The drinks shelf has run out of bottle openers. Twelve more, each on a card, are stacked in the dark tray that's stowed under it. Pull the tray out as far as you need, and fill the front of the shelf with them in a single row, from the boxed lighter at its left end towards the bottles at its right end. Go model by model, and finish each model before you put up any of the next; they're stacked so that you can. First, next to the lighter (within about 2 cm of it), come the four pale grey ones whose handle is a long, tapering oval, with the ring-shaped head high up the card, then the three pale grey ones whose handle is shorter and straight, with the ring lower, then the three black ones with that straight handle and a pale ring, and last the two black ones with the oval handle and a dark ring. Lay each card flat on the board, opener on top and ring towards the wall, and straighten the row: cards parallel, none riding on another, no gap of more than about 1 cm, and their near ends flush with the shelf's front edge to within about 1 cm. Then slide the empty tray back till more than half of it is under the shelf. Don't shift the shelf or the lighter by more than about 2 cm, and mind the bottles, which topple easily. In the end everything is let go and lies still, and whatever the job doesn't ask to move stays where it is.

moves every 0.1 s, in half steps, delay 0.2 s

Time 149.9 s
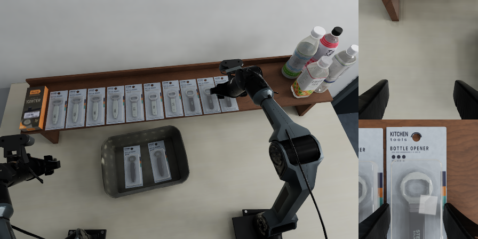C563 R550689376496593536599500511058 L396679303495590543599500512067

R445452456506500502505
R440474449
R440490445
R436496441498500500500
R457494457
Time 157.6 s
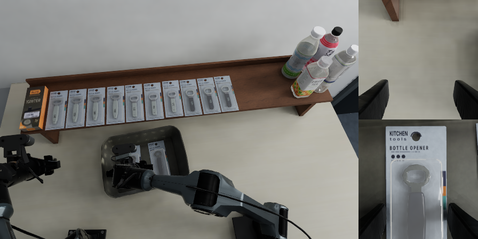C563 R458724312495593536599500514066 L396679303495590543599500512067

R502470500502500502485
R504440498504500506494
R502398496503500510494
R498362494505500516494
R502344498507500517504
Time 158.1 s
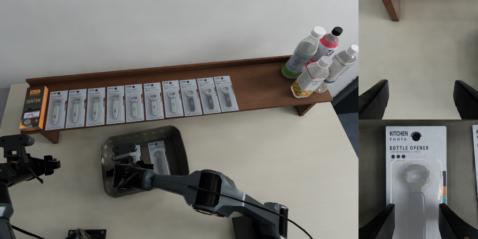C563 R458721312493593537599502514046 L396679303495590543599500512067

R506340500507500517500
R531352512505500514500
R556368524505498510500
R573408536502500502500
R581446542498500494500
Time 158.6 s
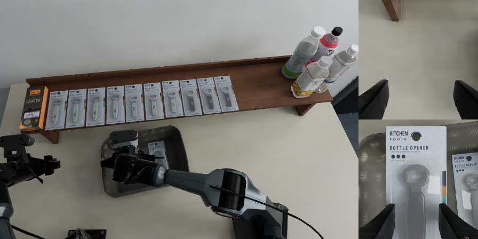C563 R460692314484590541598512513046 L396679303495590543599500512067

R581472540497500490500
R560484525497498492500
R558488525496498494500
R562490529496498494500
R571492538494498494500
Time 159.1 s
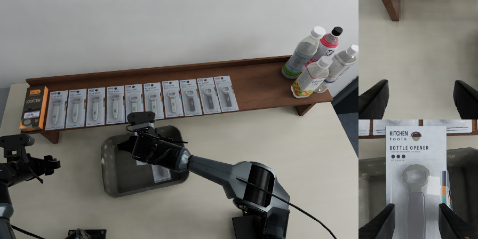C563 R475683323487590542599508513046 L396679303495590543599500512067

R550490528
R550490528498498498500
R554490530496498498500
R564490535
R552490530496498500500
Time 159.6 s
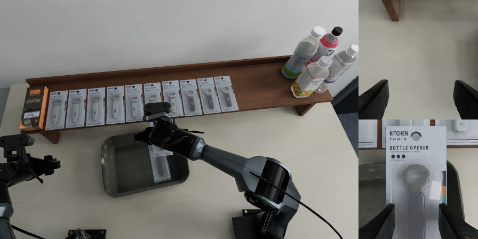C563 R488683330493592539599503512046 L396679303495590543599500512067

R552490530
R556490532500496502500
R563492539
R548490530
R548490530502498502500
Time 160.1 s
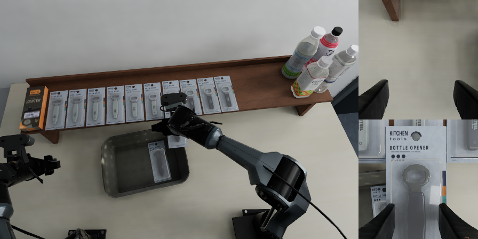C563 R502683338495593537599501511046 L396679303495590543599500512067

R554490534
R563490539
R550490532
R548490532504496504500
R554490534504496504500
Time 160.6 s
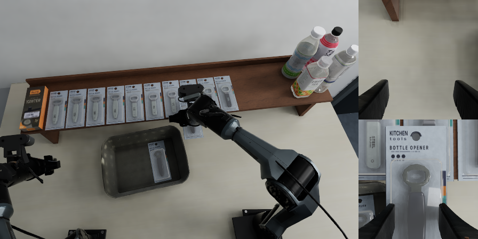C563 R515683346496593537599500511046 L396679303495590543599500512067

R563490541
R548488532
R548488532504498502500
R551488536
R561488543
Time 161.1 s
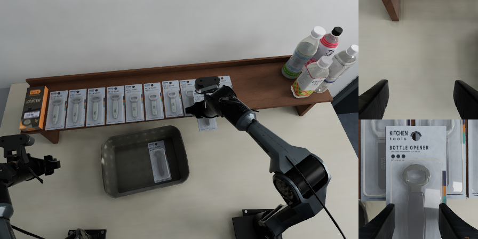C563 R528683353496593537599500511046 L396679303495590543599500512067

R548488534
R547488536
R551488542506498502500
R560488549506498502500
R545488542506498502500
